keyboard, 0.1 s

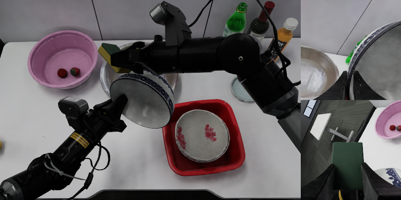R -61 423 303, -88 40 24, 47 74 47, 34. L -85 576 294, 56 14 82, 74 -53 -42, 8. Camera 846, -2 89 45, 100 2 0

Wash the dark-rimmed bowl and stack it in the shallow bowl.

R> d11 f10 w18 k7 e3 j3 x34 L> x8
